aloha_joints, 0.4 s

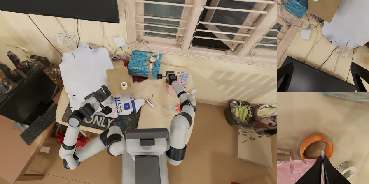R joints -39 21 -36 -60 -42 18 -53, 629 -234 44, 37 -5 -93, 93 -3 37, 3. L joints 41 73 126 -140 30 -35 -92, 280 254 468, 77 2 -63, -35 85 -40, 89. Camera -153 21 1267, 47 2 -88, -1 -100 -2
[0.721, 1.274, 2.194, -2.441, 0.521, -0.610, -1.604, 0.99, -0.687, 0.374, -0.629, -1.043, -0.725, 0.322, -0.933, 0.04]

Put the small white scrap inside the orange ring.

[0.721, 1.274, 2.194, -2.441, 0.521, -0.610, -1.604, 0.99, -0.679, 0.336, -0.609, -0.972, -0.784, 0.247, -0.891, 0.00]
